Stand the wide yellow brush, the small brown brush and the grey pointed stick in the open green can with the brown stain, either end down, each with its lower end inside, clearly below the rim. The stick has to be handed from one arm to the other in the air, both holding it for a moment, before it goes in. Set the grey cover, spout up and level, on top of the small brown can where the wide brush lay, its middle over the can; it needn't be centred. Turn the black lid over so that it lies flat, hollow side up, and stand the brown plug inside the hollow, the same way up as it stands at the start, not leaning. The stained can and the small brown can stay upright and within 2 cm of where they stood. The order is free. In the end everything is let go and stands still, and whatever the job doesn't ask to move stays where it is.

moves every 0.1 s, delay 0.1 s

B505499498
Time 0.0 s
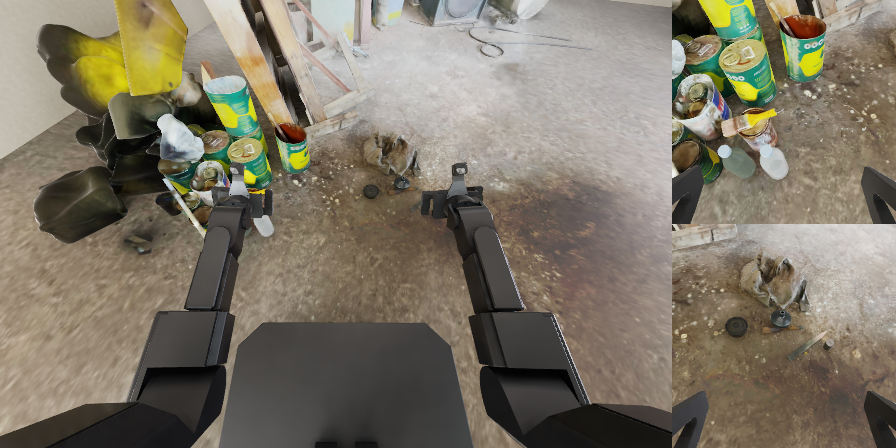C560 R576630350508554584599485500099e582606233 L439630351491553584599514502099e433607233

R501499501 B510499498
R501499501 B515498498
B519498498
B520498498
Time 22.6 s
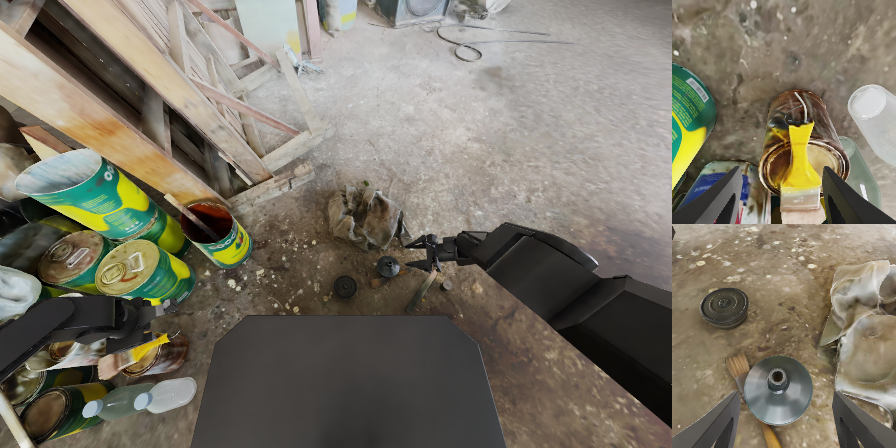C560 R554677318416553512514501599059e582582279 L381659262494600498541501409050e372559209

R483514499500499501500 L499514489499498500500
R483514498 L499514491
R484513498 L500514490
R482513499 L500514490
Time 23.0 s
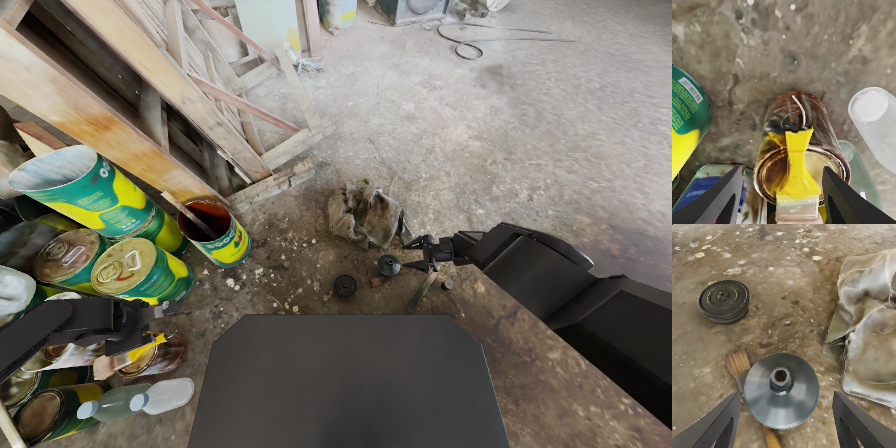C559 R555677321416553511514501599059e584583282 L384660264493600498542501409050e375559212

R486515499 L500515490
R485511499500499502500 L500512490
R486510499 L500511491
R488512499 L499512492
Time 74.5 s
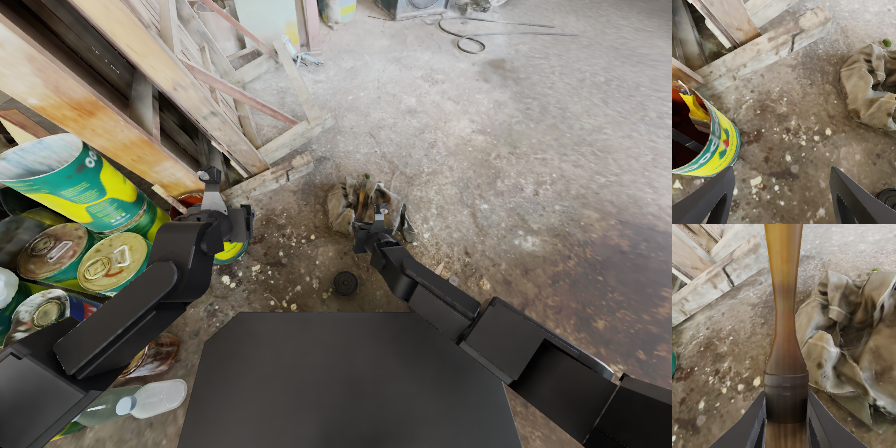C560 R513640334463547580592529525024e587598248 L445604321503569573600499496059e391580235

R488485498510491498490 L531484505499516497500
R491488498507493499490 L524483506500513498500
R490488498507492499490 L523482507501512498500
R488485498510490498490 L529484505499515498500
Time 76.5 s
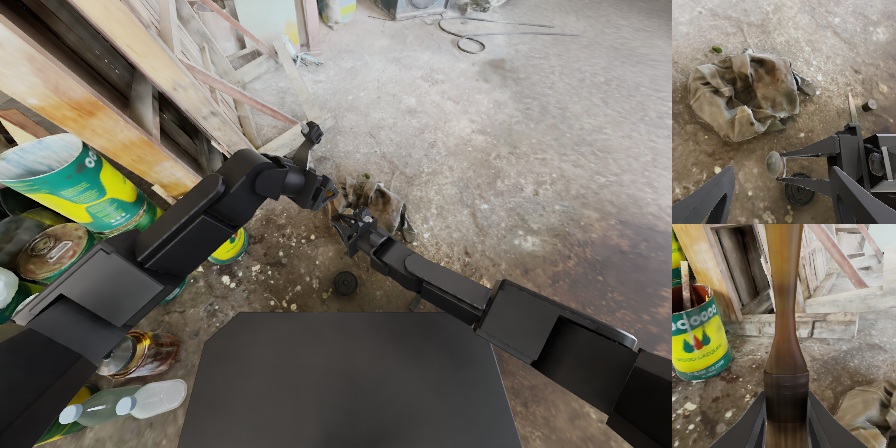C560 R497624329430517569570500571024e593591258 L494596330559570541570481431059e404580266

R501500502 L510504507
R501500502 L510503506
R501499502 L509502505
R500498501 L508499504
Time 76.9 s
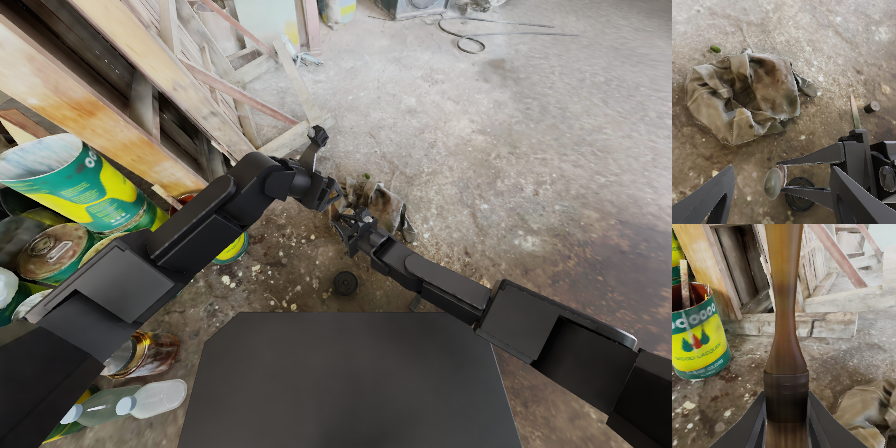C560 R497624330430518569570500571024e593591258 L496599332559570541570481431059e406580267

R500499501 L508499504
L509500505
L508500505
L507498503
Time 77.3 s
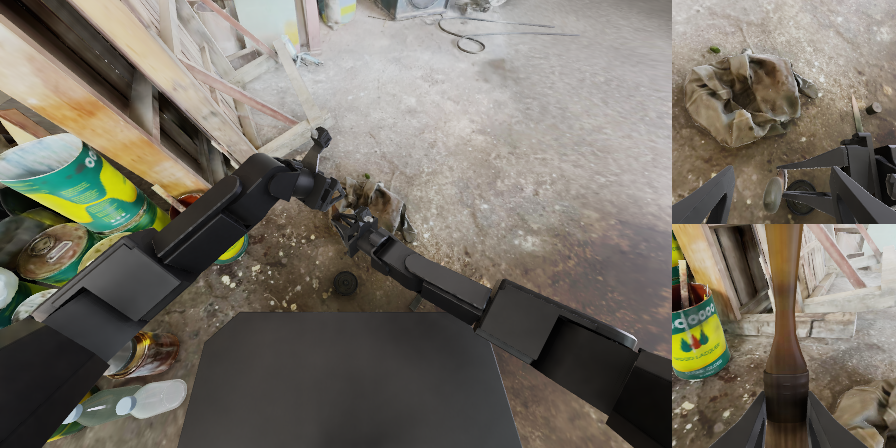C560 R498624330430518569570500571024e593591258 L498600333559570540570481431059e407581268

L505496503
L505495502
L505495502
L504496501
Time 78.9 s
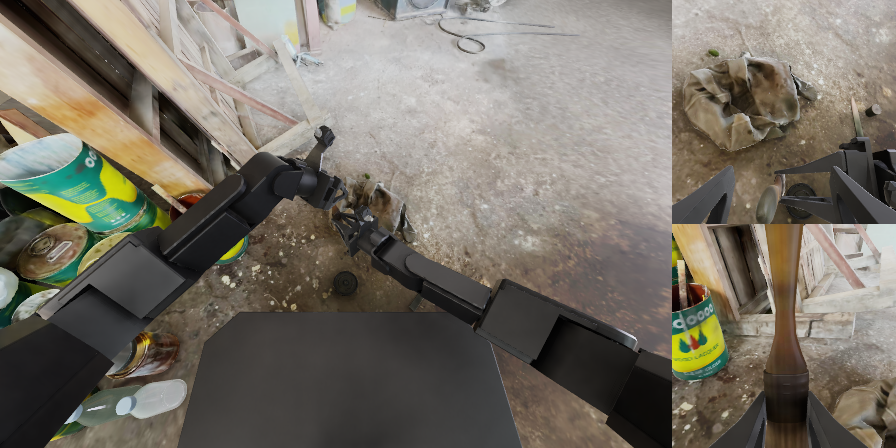C560 R498624330430517570571500571024e593591258 L499599334559570541570482430059e408581269

L500499500500500500460
L500499500500500500460
L500499500500500500475
L502499497500501500492
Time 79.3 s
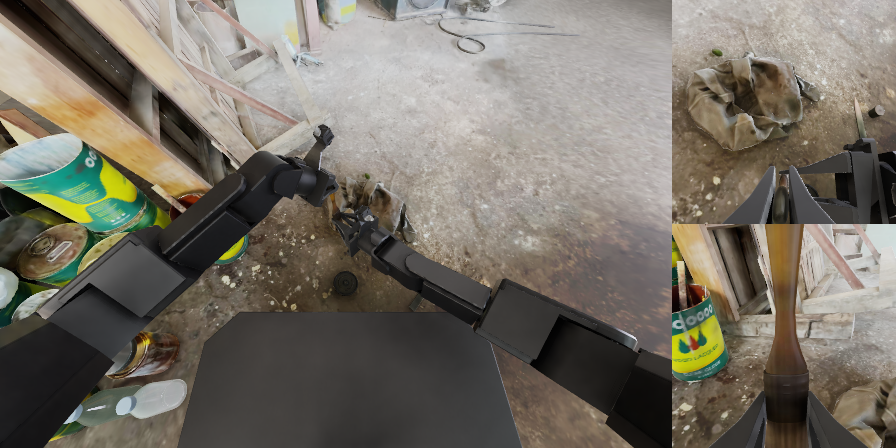C560 R498624330430517570571500571024e593591258 L498599335558570542570482431007e408581269

L502499497500501500494
L502499497500501500494
L502499498500501500494
R499499499500500500526 L502499497
R499499499499500500526 L502499498
R500499499500500500523 L502499498
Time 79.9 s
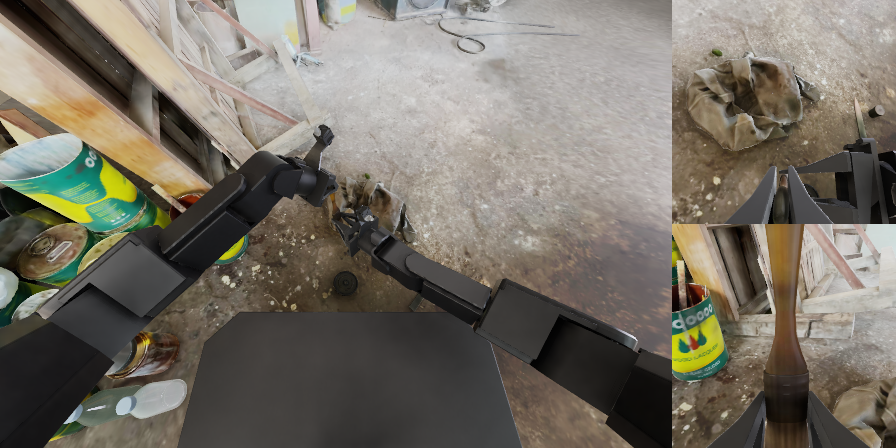C560 R498625330431518570571499571044e593591258 L499600334558570541570483431007e408581269

R500498500500500500505 L501498500
L501498500
R499498500 L501498500
L501498500
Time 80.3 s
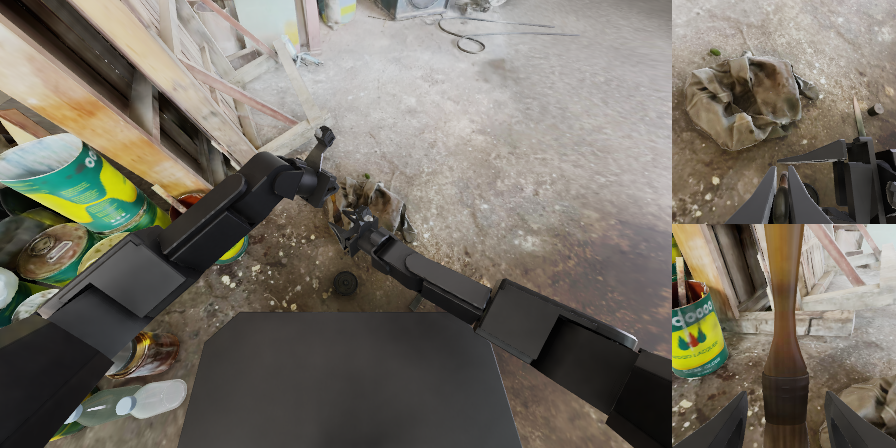C560 R498625330431519570571499571049e594591257 L499600334559570541570482430007e408581269

R503498496 L499498500
R508497492 L498498501
R517494484500501501500 L495499504
R528496477 L492500506
R534504481494505500521 L485501509500498501494
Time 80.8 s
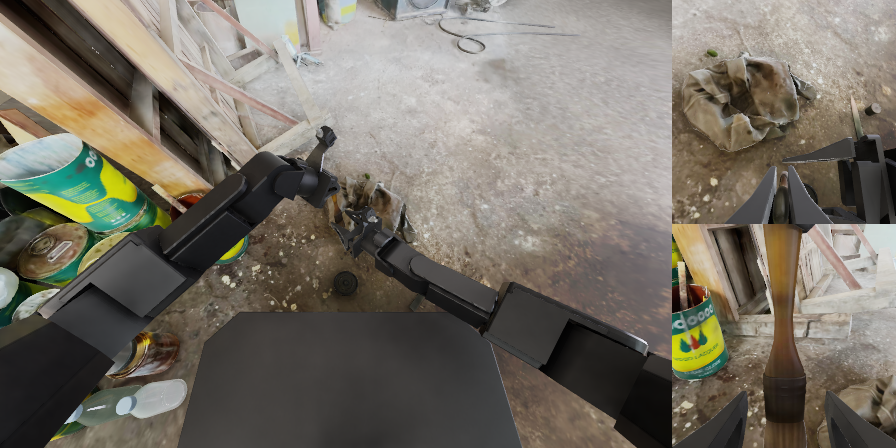C560 R501623327431518570571499570049e596590255 L499599334560569540568482429007e408581269

R535506491491508500521 L477502511500496501494
R533509501489511501512 L467500512500494502494
R534513506487513501500 L459501511500493504494
R522510504491509500500 L470501507500495503494
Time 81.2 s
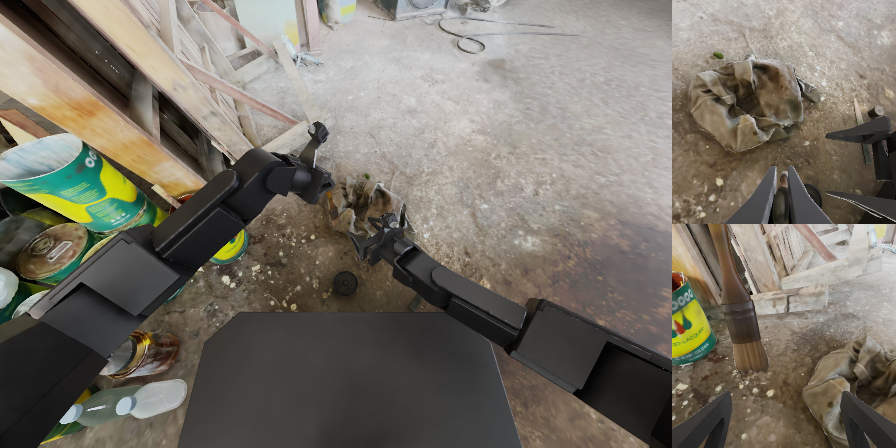C560 R514627325440528575579508560069e603589248 L494598336559569542570483431007e406580268

R522510504491508500500 L468501503500495502494
R528514506488511500500 L463499501500494502494
R524510505492509500500e502501489 L465500501500494503494
R525511505491509500500e502501489 L466503498499494503494
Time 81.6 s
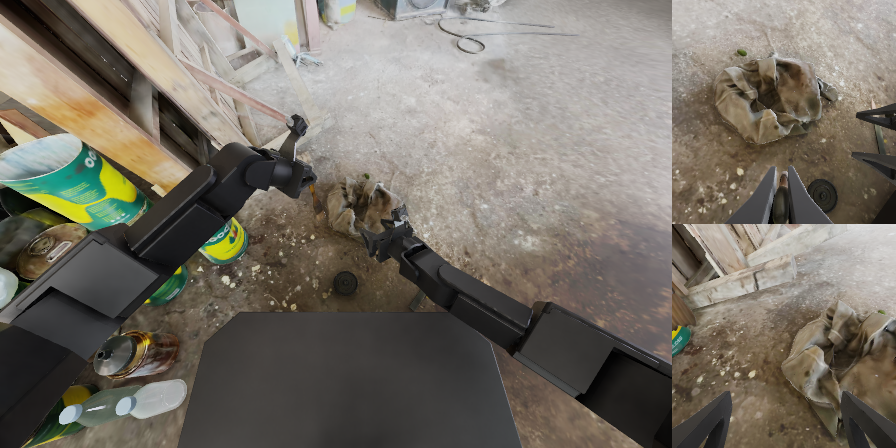C560 R523632328451538578587515548069e604589246 L484597339554570547575485435007e400577266

R530518506487512500500 L465501496500494503494
R520511504491509501500 L467502497500495503494
R520512505491509500500 L465501499499494503494
R527519505487512500500 L464500498499493502494
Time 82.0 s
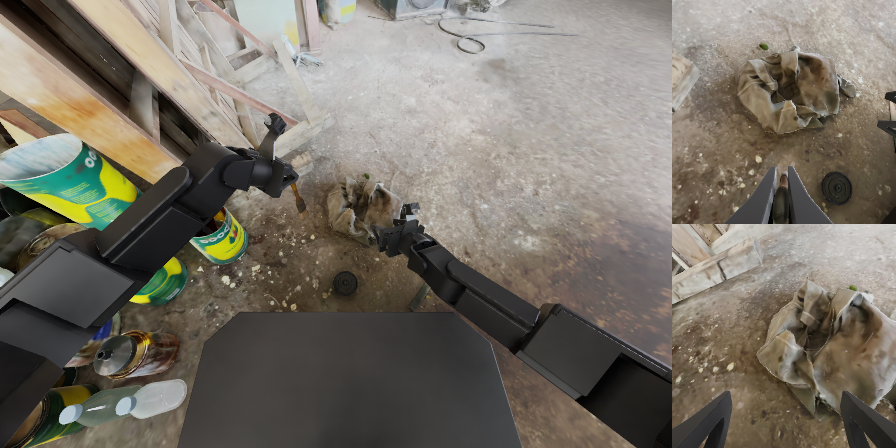C560 R532636331461549578592520534069e605589244 L475596339550570551579487440007e395574261

R521514505492509501500 L468501498500495503494
R519514505491509501500 L466502497499495503494
R523518505486512501500 L464500498499494502494
R518512507492509501500 L466501498500494503494
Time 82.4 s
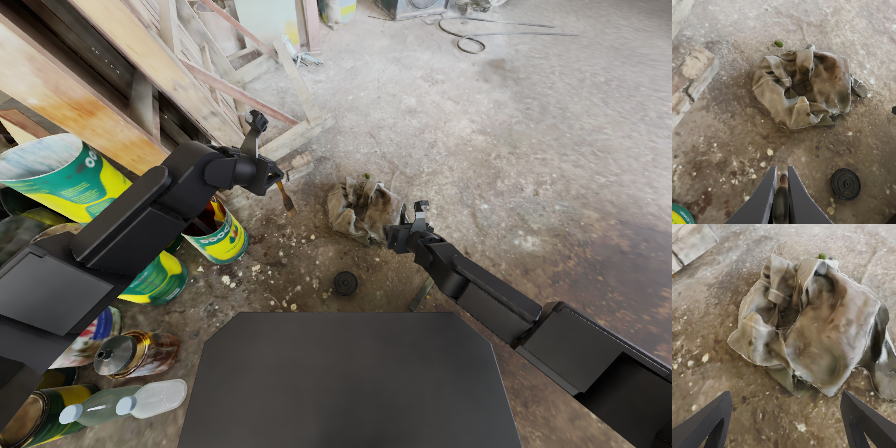C560 R544643332474563573596523514069e605589243 L464594339545571554583489445007e390571257

R517512505492509501500 L465501498500494503494
R521516504487512501500 L464499497500494503494
R524518499486515501500 L453499498499492504494
R521517493487515501500 L451498499500491504494e483487478
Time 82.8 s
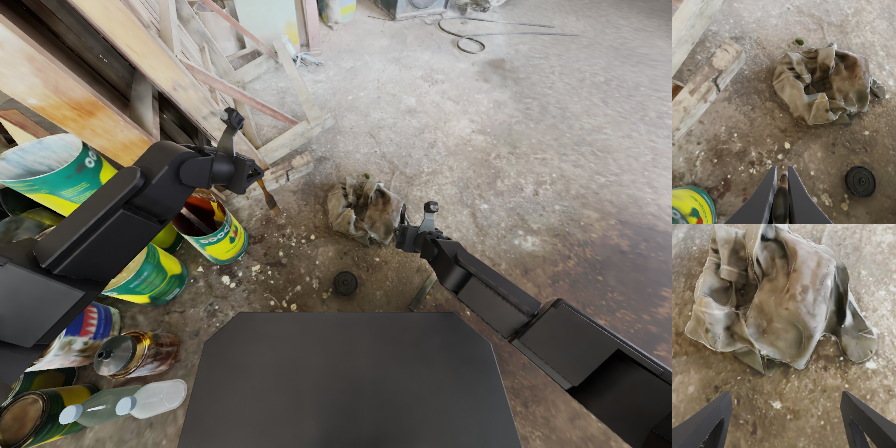C560 R552649332484573567597523499069e604590243 L455593340540571557586491450007e385568253

R515519481486514502500 L453501499500492504494e485488478
R514521476486514502500 L454504498499492504494
R506515482491508501500 L465504498499494504494
R505516479490508502500 L464506499499494503494
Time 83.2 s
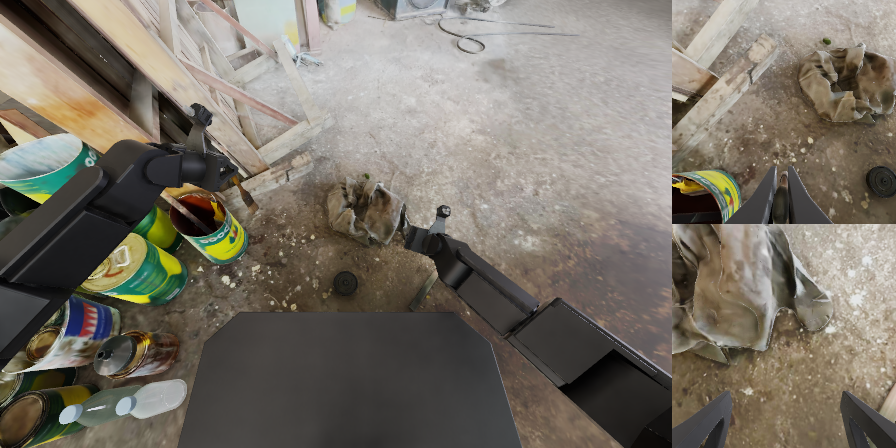C560 R561656327497584555595520475069e602591242 L440591340532571562591495458007e380563247

R510519476487512502500e490507490 L461508499499493503494
R506516481491509502500e491507490 L463508499498493504494
R508518480491509501500 L462507500499493504494
R512520475487511500500 L460507500500493503494
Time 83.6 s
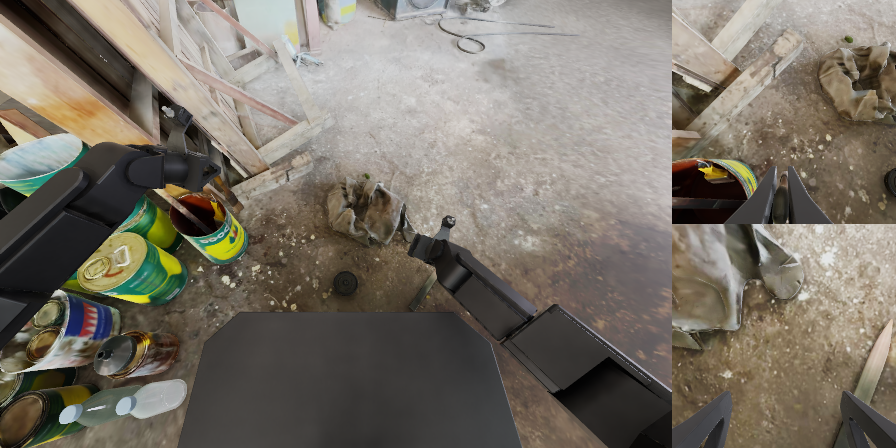C560 R566661320502590543590517461069e601593240 L432592342528571565593497464007e377560243

R509516481491509500500 L463509498498494503494
R506517480491508501500 L464508498498494503494
R506517478489510502500 L468506499499494503494
R508517479489509502500 L466507498498494504494
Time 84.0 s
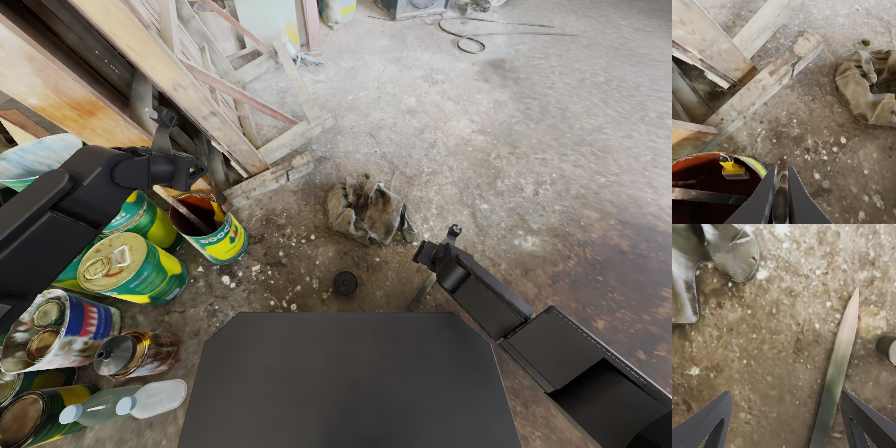C560 R571666313508595530584509447069e600594239 L422594342523571567595499469007e376558241

R507515482491508501500 L471506498498495503494
R505513485493507501500 L476505498499496502494
R502511487494506502500 L478505497499497502494
R501510488494505502500 L479504496498497502494
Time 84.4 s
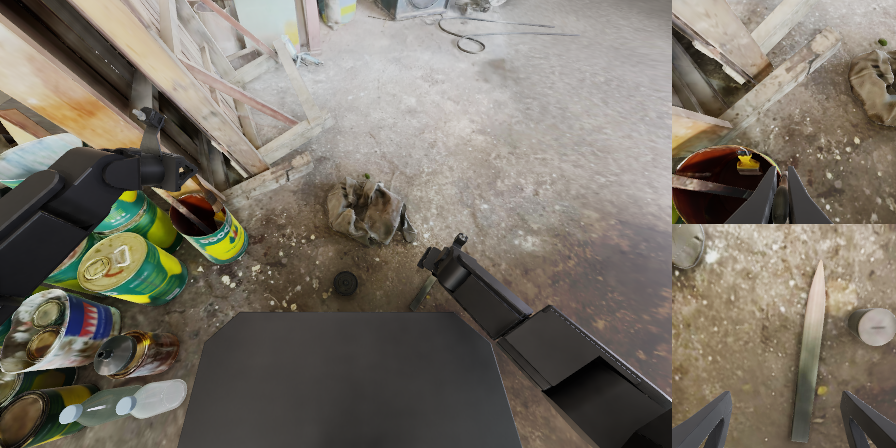C560 R576670308510597520579504439069e599594239 L417595343520571568596500472007e375557240

R500509489495504501500 L481503496498497502494
R498507491496504501500 L483503497499497503494
R497506493496503502500 L484504496499497502494
R498506493496503502500 L483504496498497502494
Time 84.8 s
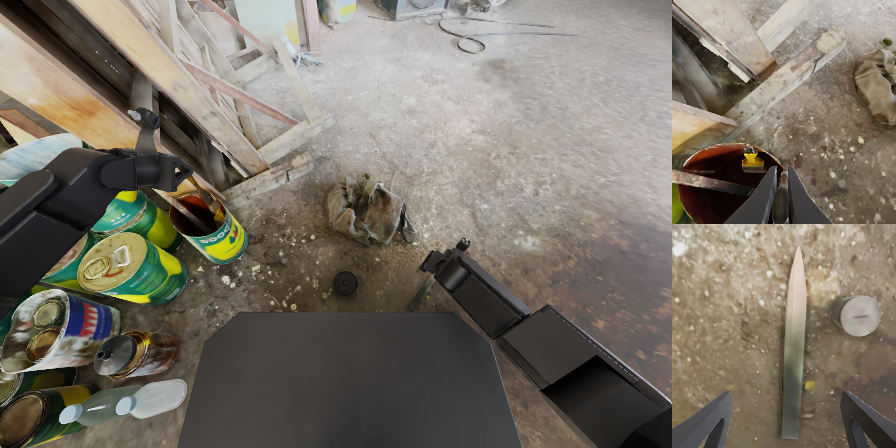C560 R577672305511598515577501436069e599594239 L415595343519571568596500474007e374556239

R500506493496504501500 L482504496498497503494
R498505494497503501500 L483502497499498503494
R496504497 L486502497
R494503498 L486502497499498502494
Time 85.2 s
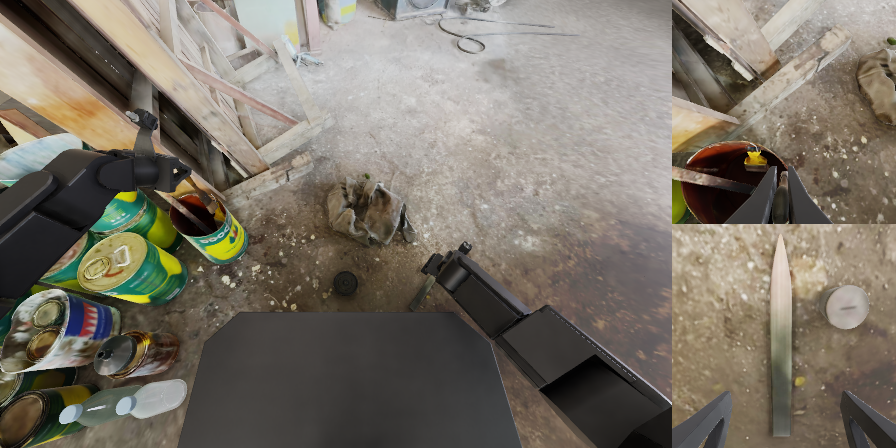C560 R578674303512599511575498434069e599594239 L414595343518571568597500474007e374556239

R494502498 L487502497499498502494
R494502498 L487502496499498502494
R494502498 L488503496498498502494
R494501499 L488503496498498502494
R494501499 L488502497
R494501499 L489502497
R494502499 L489501497
R494501499 L489501497
R496501499 L489501497
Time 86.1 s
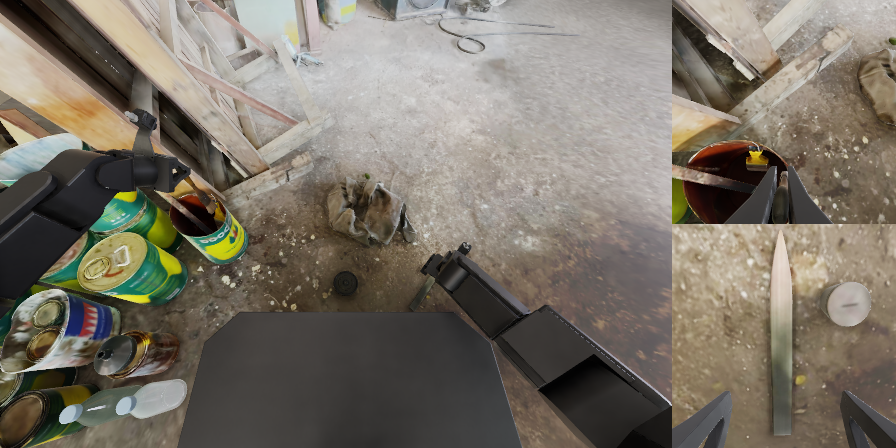C560 R578674303512599511575498434069e598594239 L413595343517571568597500475007e374556239

R497501499 L489501497
R497501499 L489501497
R497501499 L491502497
R497501499 L494502498
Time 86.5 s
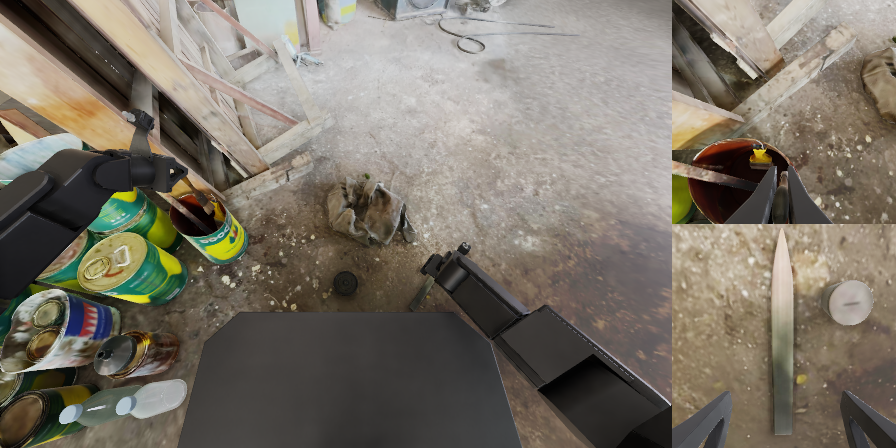C560 R578674303511599511575498434069e598595239 L411595342516572568597501476007e373555238

R498501499 L497501499
L498500500
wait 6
R499500500 L499503500
R500501500 L499507500
R500504500499500501500 L499519499
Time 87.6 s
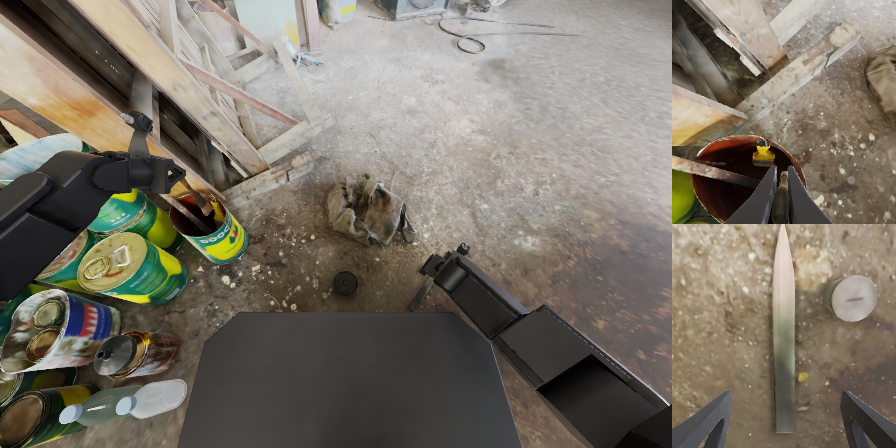C560 R577675302511599510574499433069e598595239 L410596342515572567597501476007e373555238

R500507500498500502500 L499529499
R501510499497500502500 L500538498
R501511502498500502500 L505543498
R502512504498500503500 L506544498
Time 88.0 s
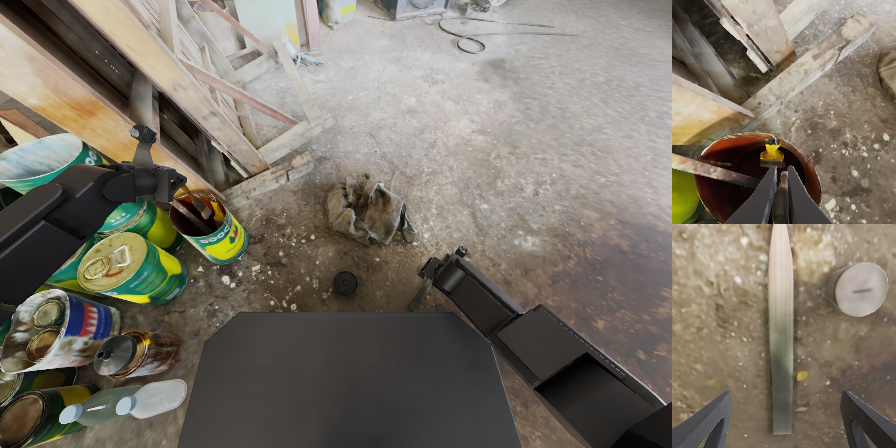C560 R576679301508599507575499434069e597595239 L407604343514571569597504477007e374557238

R502514503497500503500 L506543498498499499494
R504514503496500502500 L505540499
R502514502496500502500 L509537499497500499494
R502512502 L509535499
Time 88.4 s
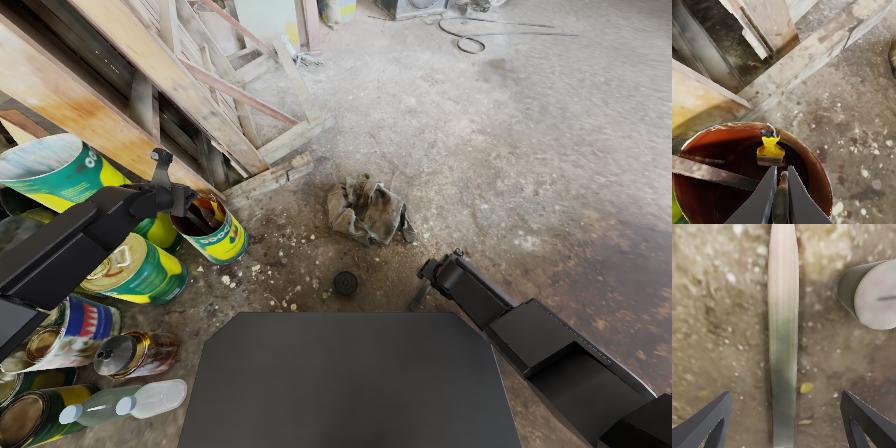C560 R577685301503600502575500434069e595595242 L406620343512573567597504478007e378563239

R501512500498500501500 L509531501
R501509501 L510528502499500500494
R502506503 L510525502
R502503504 L512518503
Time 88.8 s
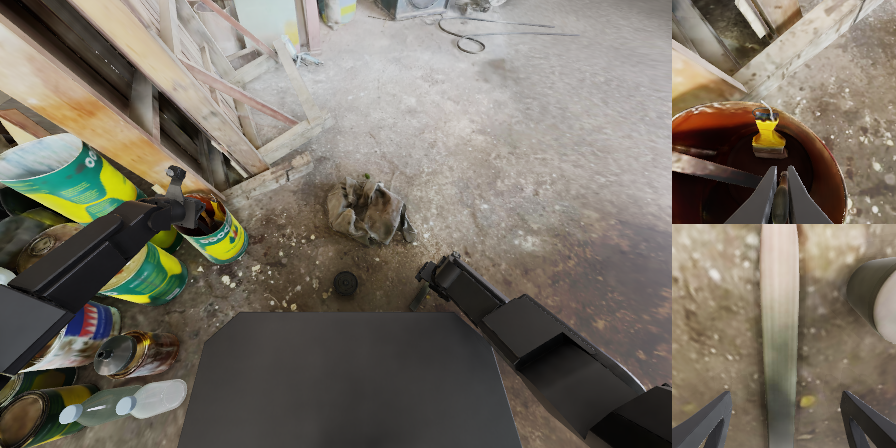C560 R577689300501600500575499434069e593596244 L406630342511574566597506478007e380566240

R500501504 L511513505500501499494
R501500504 L510510506
R500499506 L511508507
R501499505 L512506507
